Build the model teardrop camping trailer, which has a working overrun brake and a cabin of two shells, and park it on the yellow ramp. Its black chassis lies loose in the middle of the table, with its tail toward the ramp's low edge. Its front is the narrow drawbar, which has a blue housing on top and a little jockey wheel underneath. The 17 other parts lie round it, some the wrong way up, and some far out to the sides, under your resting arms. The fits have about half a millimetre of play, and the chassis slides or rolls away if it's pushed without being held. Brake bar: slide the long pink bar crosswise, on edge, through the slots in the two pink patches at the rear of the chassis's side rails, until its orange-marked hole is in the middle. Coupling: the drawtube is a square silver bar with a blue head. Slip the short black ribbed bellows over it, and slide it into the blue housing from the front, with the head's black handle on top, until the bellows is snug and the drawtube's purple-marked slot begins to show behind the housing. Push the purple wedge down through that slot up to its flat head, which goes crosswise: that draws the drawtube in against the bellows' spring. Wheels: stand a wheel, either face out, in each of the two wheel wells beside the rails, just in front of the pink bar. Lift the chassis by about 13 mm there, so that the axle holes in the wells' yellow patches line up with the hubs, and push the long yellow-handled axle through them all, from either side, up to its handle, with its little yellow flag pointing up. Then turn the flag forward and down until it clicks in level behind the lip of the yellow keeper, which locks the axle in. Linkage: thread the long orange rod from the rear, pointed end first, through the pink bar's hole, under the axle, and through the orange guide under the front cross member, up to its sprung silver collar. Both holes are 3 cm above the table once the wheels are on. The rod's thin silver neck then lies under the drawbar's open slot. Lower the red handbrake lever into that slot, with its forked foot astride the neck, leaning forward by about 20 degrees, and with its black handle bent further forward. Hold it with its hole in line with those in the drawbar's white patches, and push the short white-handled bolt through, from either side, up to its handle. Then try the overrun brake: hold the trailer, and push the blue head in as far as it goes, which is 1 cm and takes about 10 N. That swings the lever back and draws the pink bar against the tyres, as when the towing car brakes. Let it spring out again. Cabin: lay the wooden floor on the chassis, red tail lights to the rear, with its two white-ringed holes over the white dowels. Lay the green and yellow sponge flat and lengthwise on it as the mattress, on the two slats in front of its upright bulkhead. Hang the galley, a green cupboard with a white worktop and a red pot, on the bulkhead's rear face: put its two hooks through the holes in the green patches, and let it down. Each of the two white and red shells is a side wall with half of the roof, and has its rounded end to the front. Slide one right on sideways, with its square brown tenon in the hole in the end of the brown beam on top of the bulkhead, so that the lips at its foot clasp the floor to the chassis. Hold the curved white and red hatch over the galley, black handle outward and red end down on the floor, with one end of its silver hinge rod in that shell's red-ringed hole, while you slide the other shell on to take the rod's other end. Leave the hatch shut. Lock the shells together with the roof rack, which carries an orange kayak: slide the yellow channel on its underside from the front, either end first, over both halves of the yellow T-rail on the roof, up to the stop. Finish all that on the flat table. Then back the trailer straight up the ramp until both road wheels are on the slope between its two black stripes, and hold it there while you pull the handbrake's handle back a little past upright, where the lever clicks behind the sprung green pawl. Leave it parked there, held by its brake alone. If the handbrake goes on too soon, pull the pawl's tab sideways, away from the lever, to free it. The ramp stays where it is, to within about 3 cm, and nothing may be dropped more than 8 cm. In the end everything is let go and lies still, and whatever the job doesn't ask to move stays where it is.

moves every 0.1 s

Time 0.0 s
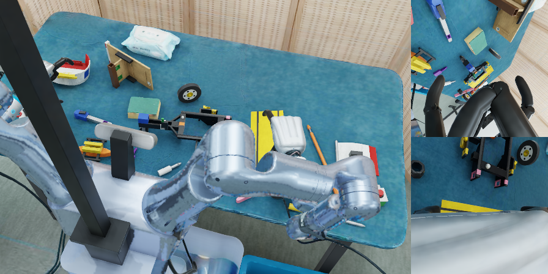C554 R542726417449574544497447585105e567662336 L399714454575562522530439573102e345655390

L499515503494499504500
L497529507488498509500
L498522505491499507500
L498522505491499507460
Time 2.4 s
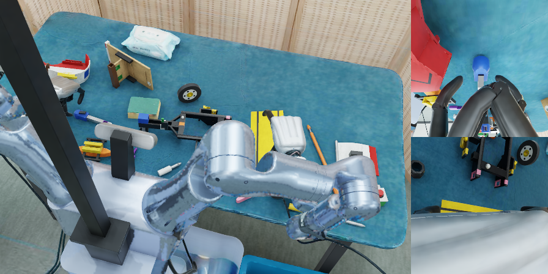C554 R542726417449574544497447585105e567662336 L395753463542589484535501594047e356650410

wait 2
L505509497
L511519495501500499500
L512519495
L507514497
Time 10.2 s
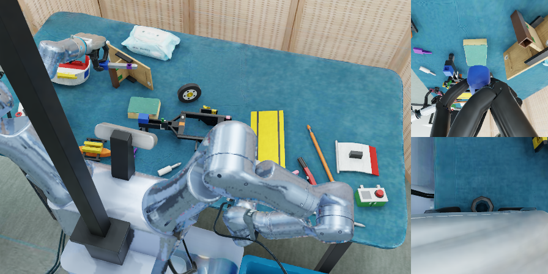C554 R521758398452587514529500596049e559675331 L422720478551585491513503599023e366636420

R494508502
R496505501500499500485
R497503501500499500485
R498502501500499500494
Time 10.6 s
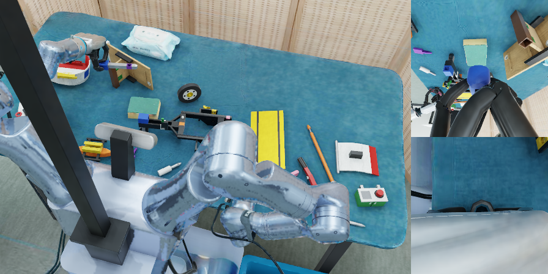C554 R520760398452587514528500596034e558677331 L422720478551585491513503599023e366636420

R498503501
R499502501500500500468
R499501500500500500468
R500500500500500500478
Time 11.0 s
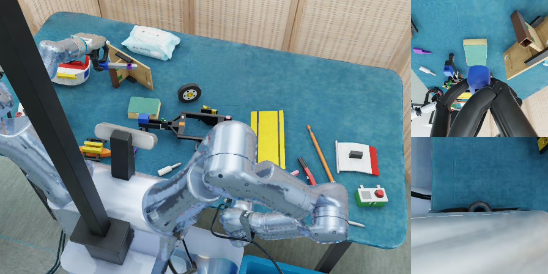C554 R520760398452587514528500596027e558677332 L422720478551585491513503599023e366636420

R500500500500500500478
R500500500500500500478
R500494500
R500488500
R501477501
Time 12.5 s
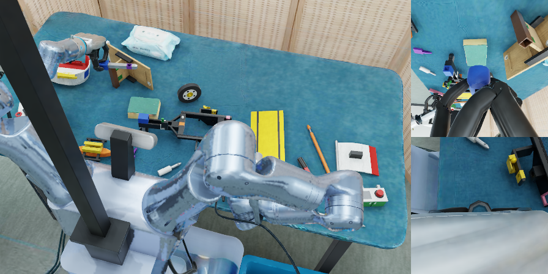C554 R514748404435575515530506595027e563670335 L422720478551585491513503599023e366636420

R482492521500501518490
R484492520500501517490
R484491521500501517490
R483491521500501517490
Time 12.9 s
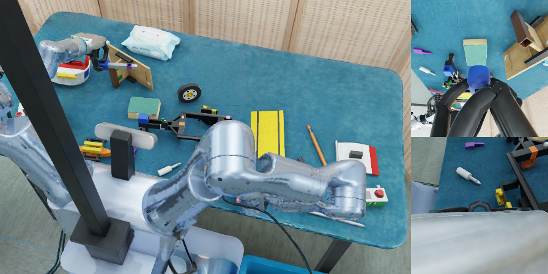C554 R507745412418555517529515594027e564668339 L422720478551585491513503599023e366636420

R484490521500501517490
R484489520500501518490
R485488520500500517490
R485488521500500517490
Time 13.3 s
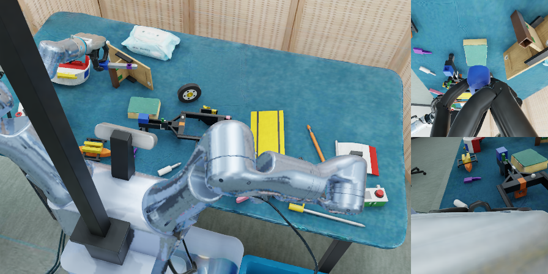C554 R500740421407532519527523594027e564668341 L422720478551585491513503599023e366636420

R485487521500501517490
R485486521500501517490
R487487518501500515490 L511500490
R490489515501500512490 L522500479
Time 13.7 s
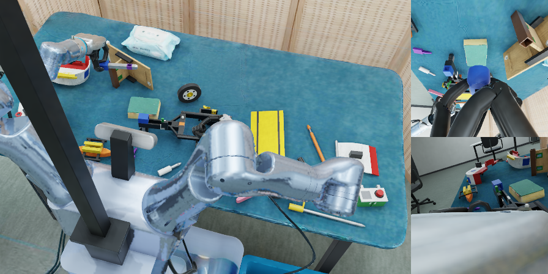C554 R495734429403509520522529593027e562671342 L424720476551586492512503599023e367637421

R492491513500501511490 L532501472
R495494508500500506490 L519501483
R496494508500500506490 L519501484
R495492512500501510490 L522500479
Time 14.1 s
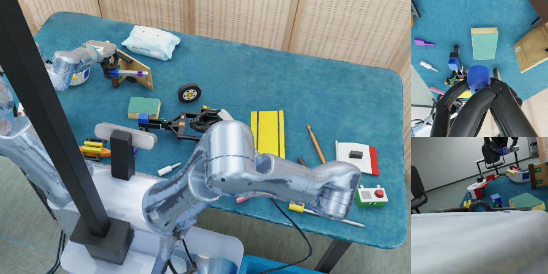C554 R492731433402496522519532593027e560674341 L433720468551586492512503599023e374641424

R493490514500501511490 L531501472
R496495508500500506490 L519501483
R495492511500500509490 L518500483
R494488515500501514490 L520500481
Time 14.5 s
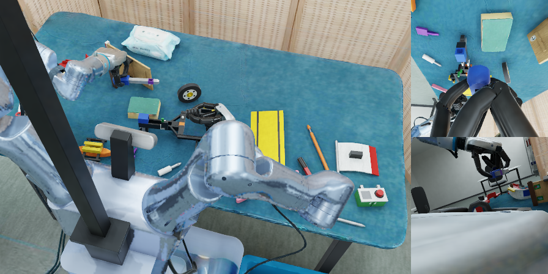C554 R490727438405479524516536592027e557679340 L441720461551586491512503599023e383646427

R495493511501500508490 L519501483
R494494509502499504490 L515500487
R496491512500501509490 L514499487
R495491512501500508490 L516500486
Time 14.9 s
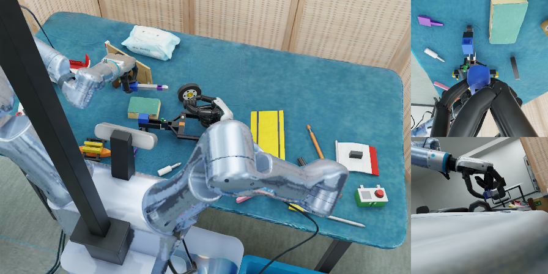C554 R488723443409467525512538592027e556678346 L447721455551586491512503599023e391650428

R497496506501499503490 L509500492
R498496504500500503490 L507500493
R499495506500500505490 L507499494
R498495506501500505490 L509500493
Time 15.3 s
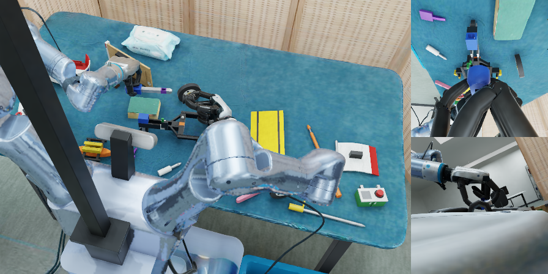C554 R487721445412460526509538592027e556677351 L450721453551586491513503599023e395651428

R498497505501500503490 L507500494
R498497505500500503490 L506500494
R498496505500500503490 L506500494
R498496505500500504490 L507500494
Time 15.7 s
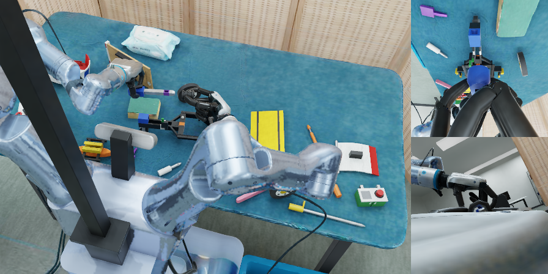C554 R487719447414455526508539592027e556676354 L452721451551586491513503599023e397652428

R499498503 L505500496
L503500498
hold
hold
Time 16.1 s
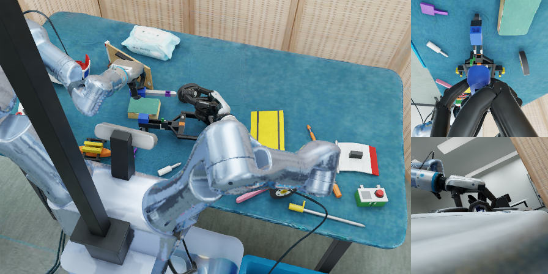C554 R487719448415454526507539592027e555676355 L453721450551586491513503599023e399653428

hold
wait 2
R497500500
R494501501501501499490
R493502501
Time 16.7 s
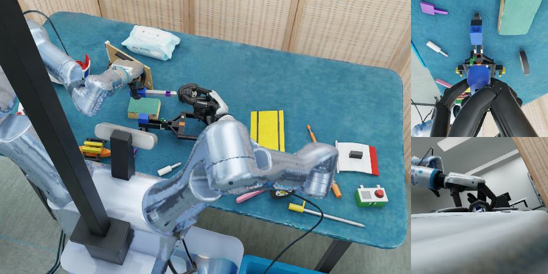C554 R485719448414455525508537592027e554677354 L453721450551586491513503599023e399653428

R494501501500502500490
R495501501501502500490
R495501501500502501490
R496502501
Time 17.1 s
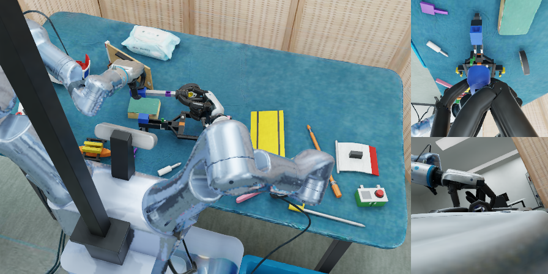C554 R482720448414456526510536593027e552680353 L453721450551586491513503599023e399653428

R496500501
R495500501
R494500500
R493500500
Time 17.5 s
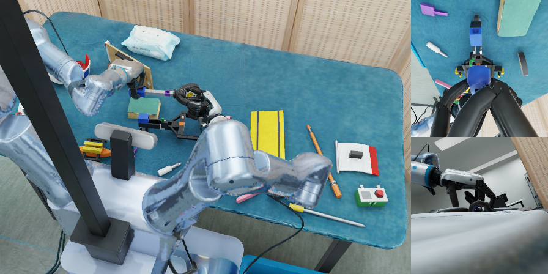C554 R480720448415456527510536593027e551682352 L452721450551586491512503599023e399653428

R500500500 L502500499
R500500500500500500490
hold
hold
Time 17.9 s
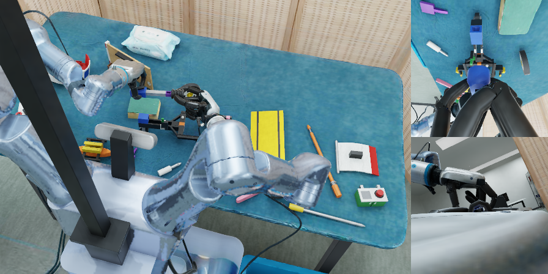C554 R479719448414456526510536593027e550683352 L453721450551585491513503599023e399653428

R502501500
R502501500
R499501501
R496501501499501499490
R494501500
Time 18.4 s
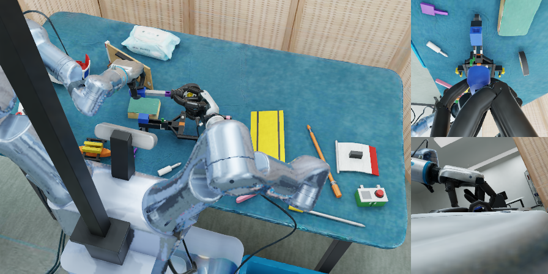C554 R479720449414457527511536593027e549684351 L452721450551586491512503599023e399653428

R493500500
R493500500500501500490
R493500500
R493500500e499499505
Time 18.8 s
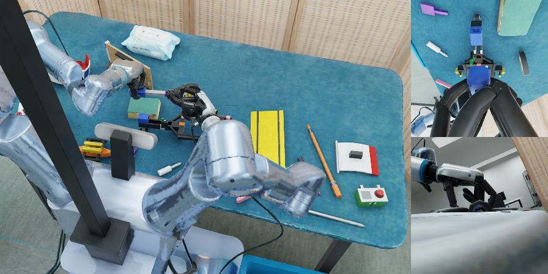C554 R476720449414457529512537592027e547686349 L452721450551586491512503599023e399653428

R493500500e501497509
R500500500
R500500500 L503500499
hold
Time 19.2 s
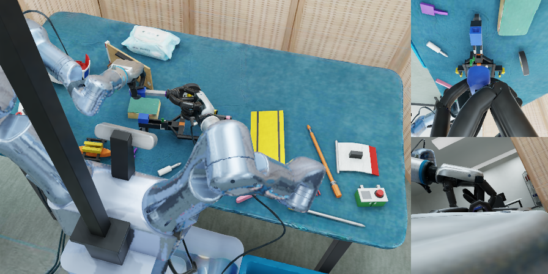C554 R476720449415457529512537592027e547685351 L452721450551586491513503599023e399653428

hold
hold
R497500500501501500490
R494500499
R493499498500501502490
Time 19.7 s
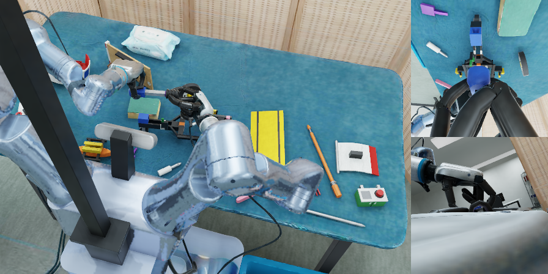C554 R475720449415456530514536592027e546686351 L452721450551586491512503599023e399653428

R491499499
R489499499e499498508 L502499499
R488499499e500497511 L502500499
R487499498 L504500498
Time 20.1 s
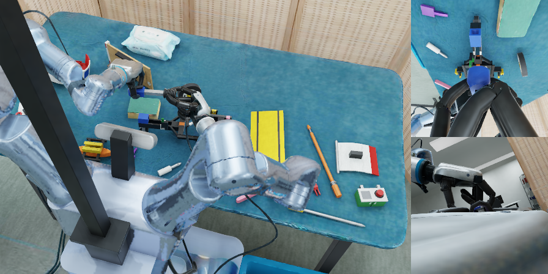C554 R473720449416456531514537592027e546686353 L452721451550586492512503599023e399653428

R487499498 L504500498
R489499498 L503500498
R491498499
R492499501e500496511
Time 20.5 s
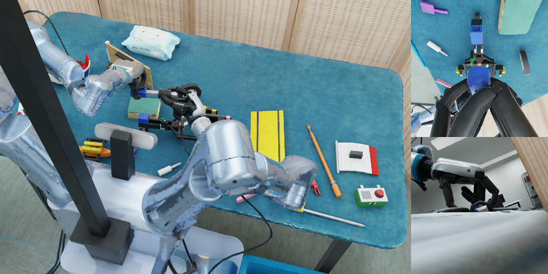C554 R469720449416456530513537592027e544687354 L453720450551585491513503599023e399653428

R492499501e500495513
R493500501
R493500501
R493500500
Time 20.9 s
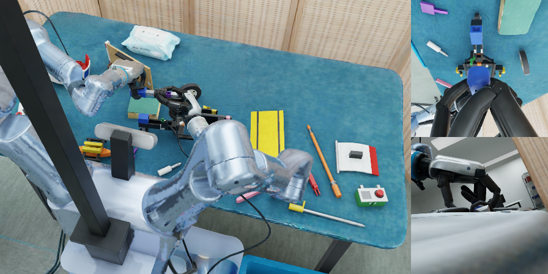C554 R467720449415455529513536592027e544686357 L453720450551586491513503599023e399653428

R494500500
R494500501e499496511
R492499501e498495513
R493500501
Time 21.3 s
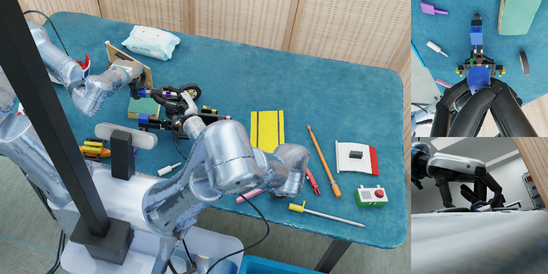C554 R464720449416455530513537592027e543685360 L453721450551586491513503599023e399653428

R493500501
R494500501
R497500501
Re500497506
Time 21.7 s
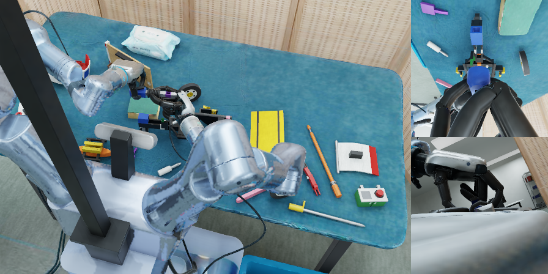C554 R462720449416455529513537592027e542686361 L453721450551586491512503599023e399653428

Re501496506
hold
hold
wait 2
R500500500500500499517
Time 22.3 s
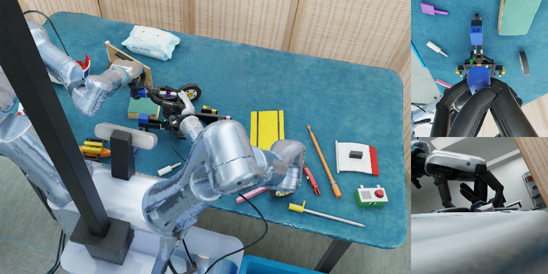C554 R462720450415455529513537592027e542685362 L452721450551586491512503599023e399653428

R499501500500501499517
R499501500500501500515
R498500499500500501505
R502501497
